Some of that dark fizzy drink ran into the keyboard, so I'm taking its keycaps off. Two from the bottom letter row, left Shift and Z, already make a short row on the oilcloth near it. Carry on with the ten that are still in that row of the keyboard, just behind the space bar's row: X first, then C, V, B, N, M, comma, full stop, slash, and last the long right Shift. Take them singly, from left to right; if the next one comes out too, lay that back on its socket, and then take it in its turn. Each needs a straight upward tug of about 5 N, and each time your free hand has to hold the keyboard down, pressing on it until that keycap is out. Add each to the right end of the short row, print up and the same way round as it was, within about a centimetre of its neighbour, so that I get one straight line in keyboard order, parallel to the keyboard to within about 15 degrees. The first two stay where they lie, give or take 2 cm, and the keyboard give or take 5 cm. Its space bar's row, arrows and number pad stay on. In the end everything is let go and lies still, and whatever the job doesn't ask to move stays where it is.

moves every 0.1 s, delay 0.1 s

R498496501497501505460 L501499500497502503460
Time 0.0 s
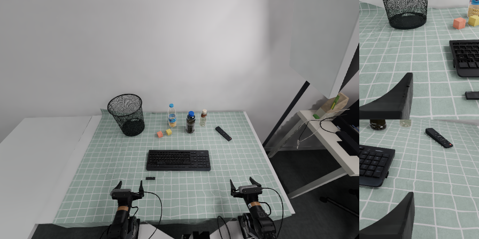C548 R583698319496536593599488509100 L435697314495530595600509502100

R495493501495502509460 L503497501494504505460
R491487504489504518460 L505495502489508510460
R486482507486505524460 L507492503485511514460
R481478513480509531460 L509491506481515518472
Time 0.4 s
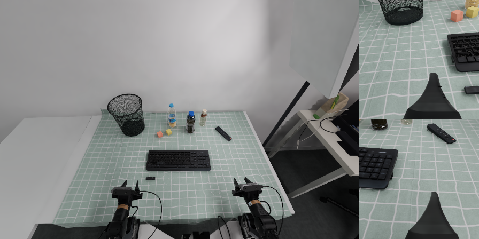C548 R581695320493544589600503506037 L437696315499540592598517494037

R477477518477511535463 L510490508478518521489
R473480524473514536479 L511492511476521523500
R470484528472516535500 L512494513476523523500
R467491532470518532500 L512497516476525522500
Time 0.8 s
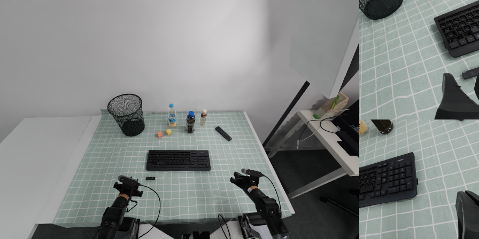C548 R574688326484561577593536490000 L439693318504561579590533471026

R466496535469519528500 L515499517476527519500
R463504537468521526500 L515502519476527517500
R460509538467522525500 L516505520476528517500
R456518537466523523500 L517509521476529516500
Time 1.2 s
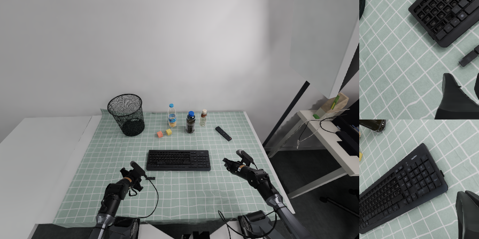C548 R562687340476581554569553451000 L443693325508584554564537433026

R454523536466524520500 L518512521476530515500
R451533533465525517500 L518516520476531514500
R450537531465526515500 L518519520476532514500
R453541525467524511500 L517520517478530512500
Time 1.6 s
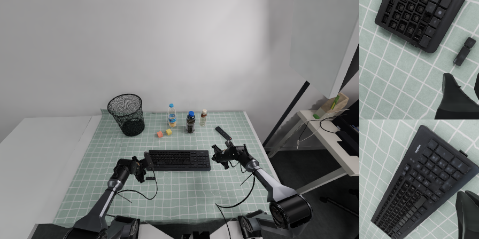C548 R548697352471592527541538417000 L449698333509596525533521408026

R456542519469522509500 L515520515480528510500
R464538512474518506500 L512518511483523508500
R470533507478516504500 L510516508486520506500
R479524502484511502500 L507511504490514504500
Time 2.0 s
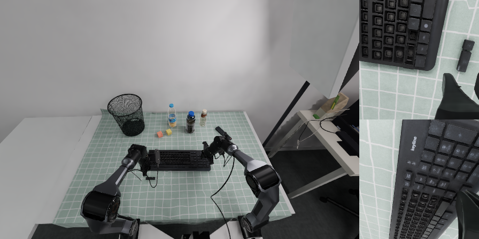C548 R536711358468594507519514403000 L454704339504600504505504400026

R485516500489507501500 L505508502493510503500
R491508499493504501500 L503504500495506502500
R495504498496501501500 L501501499497503501500
R497502498497501500500
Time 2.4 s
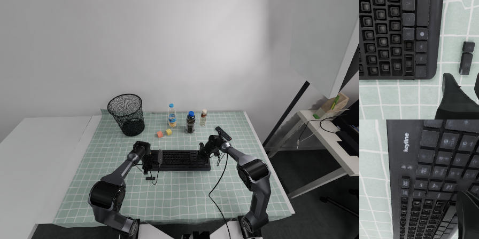C548 R532714359468595502513506401000 L455707340503600499498499400026

R497501498
R497501498
R498502497
R499502498
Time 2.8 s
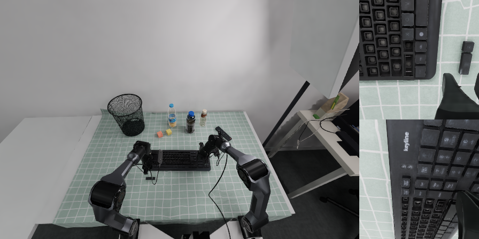C548 R532714359468595501512505401000 L455706340502600498497498400026

hold
hold
hold
hold
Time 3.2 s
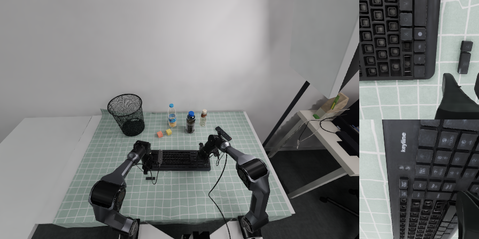C548 R532715358468595500512504401000 L455706340502600497497497400026

hold
R500503502 L503500504
R500506503 L506500509
R500511503 L510501517
R500514503 L514502522
R500514503 L519515532
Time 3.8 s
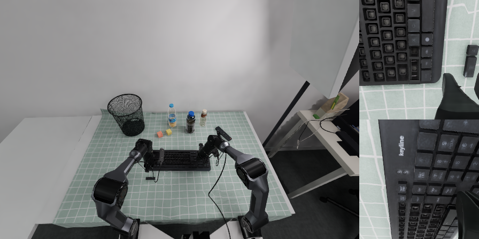C548 R532717358469595498512502401000 L458707345502600497495497400026

R499513502 L524528539
R500514501 L517530530
R500516500 L510527518
R505520495 L504518509
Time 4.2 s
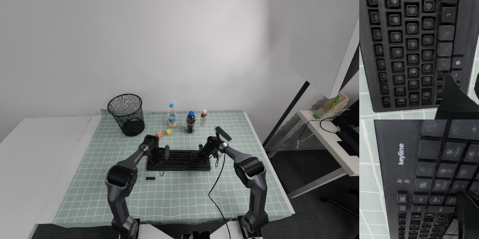C548 R532721359468595498512502401000 L463716353501600494495494400026

R509524491 L502513506503498500500
R514531484 L501512503
R519539477 L500511501
R522543474497499498500 L499509500
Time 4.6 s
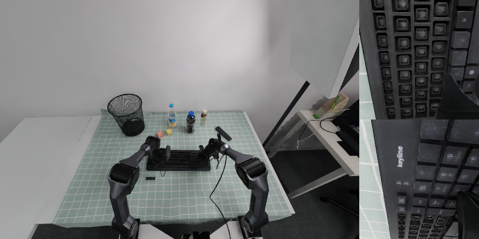C548 R532722358463593505511510401000 L464719355501600496495496400026

R526547470495499496500 L499507500
R525547470492498494500 L500505500
R524544471490498493500 L500504500
R524542473489498492500 L499503500
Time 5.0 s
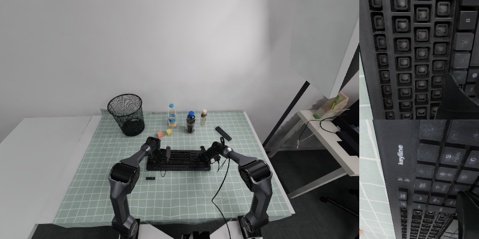C548 R532722358459591512510517402000 L464720355501600496495496400026

R524542472489498492500 L499503500
R524542472488498492500 L499503500
R524542472488498492500 L499502500
R524543472488498491500
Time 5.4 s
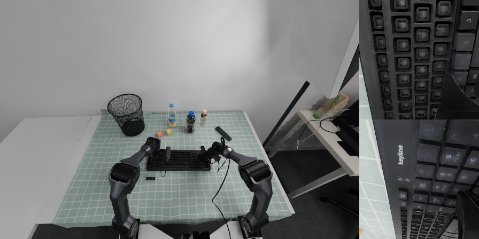C548 R532722358459590512510517402000 L464721355501600497496497400026

R524542473489498491500
R524542473488498491500
R524542472488498492500
R524542472488498492500 L501500502
R524542473489498491500 L502501503
R524542473489498491500 L501501503
R524542473488498491500 L501500503
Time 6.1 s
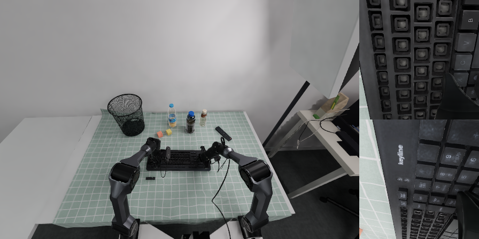C548 R532722358459590512510517402000 L464722354501600496497496400026

R524542472488498491500 L502499503
R524542472488498491500 L502498503
R524542473489498491500 L501498503
R524542473489498491500 L501498503
R524543472488498491500 L501499502
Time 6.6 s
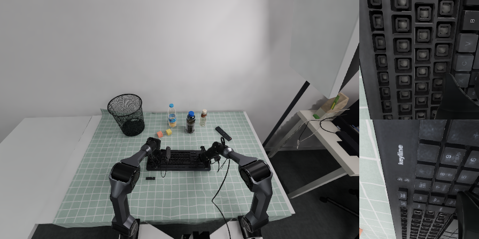C548 R532722358459590512510517402000 L464722355501600496497497400026

R524543472488498491500
R524542472488498491500
R524542472488498491500
R524542472488498491500
R524542472488498491500 L500500500500501500474
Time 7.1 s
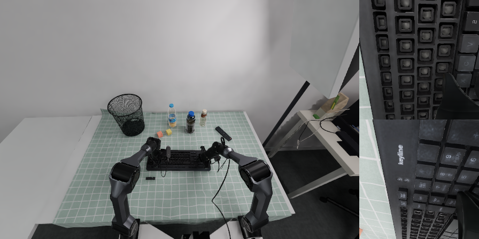C548 R532722358459590512510517402000 L464721355501600497497497400026

R524542473489498491500 L500500500500501500474
R524542473489498491500 L500500500500501500488
R524542473489498491500 L500500500500500500488
R524542472488498491500 L500500500500500500488
R524542472488498491500 L500497500
R524542472488498491500 L500493500
R524542472488498491500 L500485498
R524542472488498491500 L500477497
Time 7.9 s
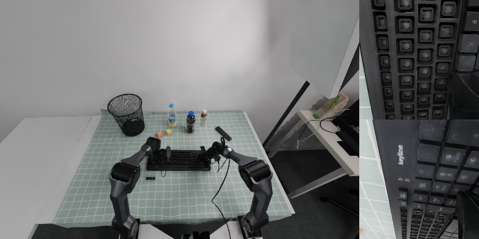C548 R532722358459590512510517402000 L464721355501600497497497400013

R524542473489498491500 L500473484
R524542473489498491500 L499471471
R524542473488498491500 L498482459
R524543472488498491500 L497492453
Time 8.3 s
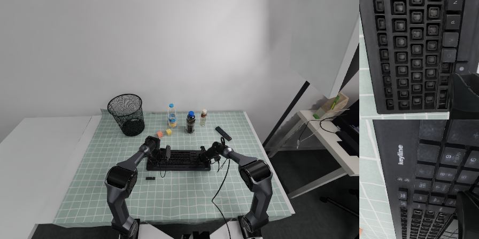C548 R532722358459590512510517402000 L465713350502600499495499400013

R524542472488498491500 L497497451
R524542473489498491500 L497498452
R524542472488498491500 L498499462
R524543472488498491500 L498500472
